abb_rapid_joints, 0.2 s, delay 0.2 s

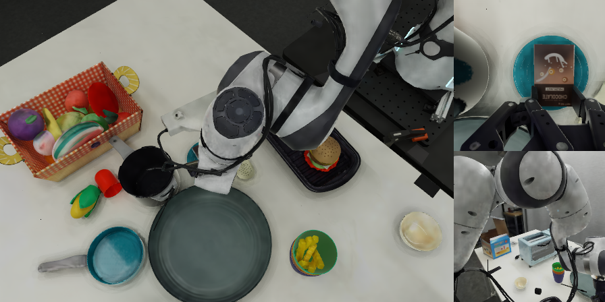R joints -12 33 1 -117 -29 148 -66, 564 -146 27, -5 -25 -97, -98 18 1, 44. Camera 764 124 756, -30 -34 -89, -76 65 1
MoveAbsJ [-12.4,33.2,1.2,-116.9,-29.4,147.9,-65.6], vmax, fine, tool0;
g_MoveTo 44.4;

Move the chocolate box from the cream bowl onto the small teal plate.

g_MoveTo 72.9;
